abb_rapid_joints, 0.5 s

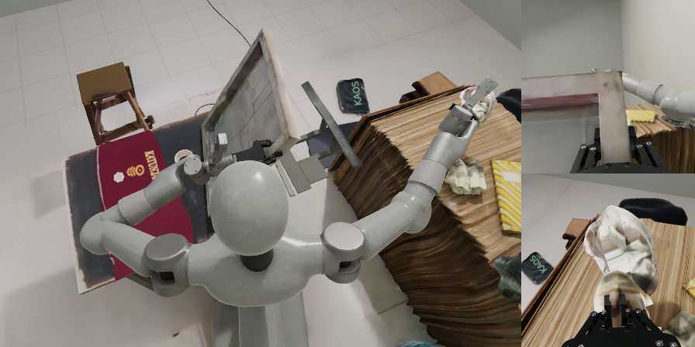R joints 61 59 -17 -39 52 45 -17, 534 -818 316, 57 -64 -51, -75 -67 0, 9. L joints -54 50 63 -123 -74 -4 -18, 327 -80 439, 12 -96 23, -99 -13 -2, 31. Camera -192 3 1244, 48 -3 -88, -7 -100 0
T_ROB_R: MoveAbsJ [61.4,58.9,-16.9,-39.3,51.9,45.5,-17.2], vmax, fine, tool0;
T_ROB_R: g_MoveTo 8.7;
T_ROB_L: MoveAbsJ [-54.1,50.3,63.0,-122.9,-73.7,-3.6,-17.8], vmax, fine, tool0;
T_ROB_L: g_MoveTo 31.0;

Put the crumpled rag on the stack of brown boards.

T_ROB_R: MoveAbsJ [59.1,57.6,-17.5,-35.6,52.0,43.0,-15.5], vmax, fine, tool0;
T_ROB_R: g_MoveTo 0.0;
T_ROB_L: g_MoveTo 0.0;
